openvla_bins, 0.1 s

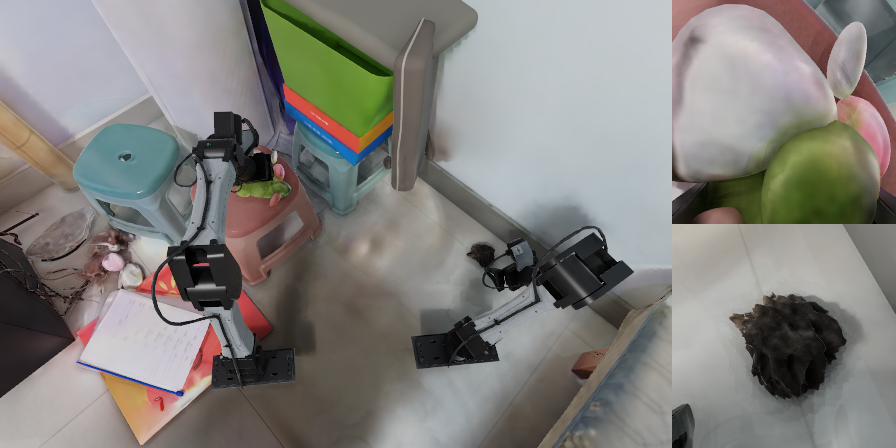R 501 122 1073, -32 -23 92, 89 -41 21, 98. L -205 -131 939, 16 3 99, 98 -12 -15, 67. Camera 1089, -2 -46 -89

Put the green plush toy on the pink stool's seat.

128 128 128 128 128 128 254 128 128 128 128 128 128 158
